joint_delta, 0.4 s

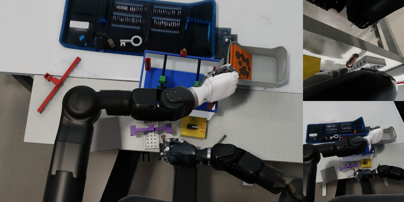R joints -48 -38 81 -3 -105 -4 -29, 335 1 27, 44 52 -73, -70 71 9, 22, tips -33 89 167, -36 135 178, -33 94 115, -52 95 112, -70 99 108. L joints -88 19 -79 6 66 0 -25, 535 -116 248, 80 -2 -60, 3 -100 7, 5, tips 4 97 162, 5 129 172, 14 99 111, 32 102 111, 50 107 111. Camera 145 10 1279, 25 5 -97, 20 -98 0

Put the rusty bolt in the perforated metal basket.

R500500500500500500500499t500500500i500499500 L508496501514484494509495t500500500i500500500
